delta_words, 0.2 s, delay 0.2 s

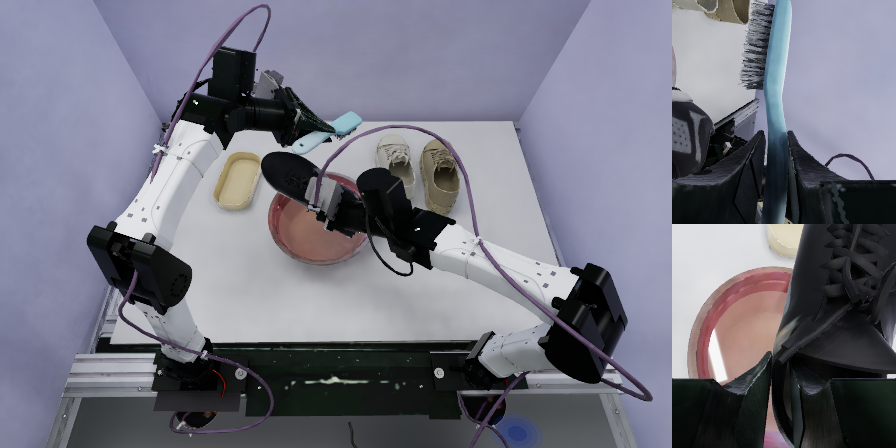R -27 636 398, -80 41 44, 30 -36 88, 11. L -18 503 500, 82 44 36, 39 -90 20, 16. Camera 849, 0 86 50, 100 0 0

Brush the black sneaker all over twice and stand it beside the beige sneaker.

R right 30 down 32 away 14 tipaway 5 cw 10 tipright 15 close 11 L right 22 down 42 near 36 tipnear 16 cw 3 tipleft 5 close 16
